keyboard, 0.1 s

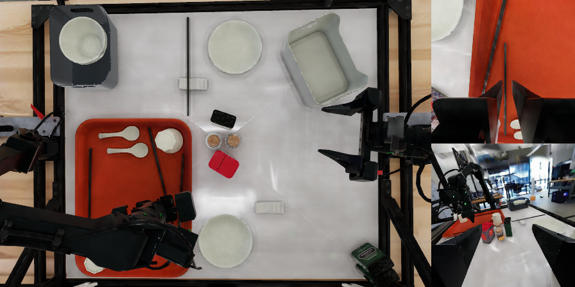R 206 523 26, -99 6 14, 15 17 97, 79. L -150 641 -151, 0 100 0, -97 0 -23, 13. Camera 697, -3 100 0, 100 3 0

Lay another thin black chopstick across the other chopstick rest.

L> d2 f10 s1 x1
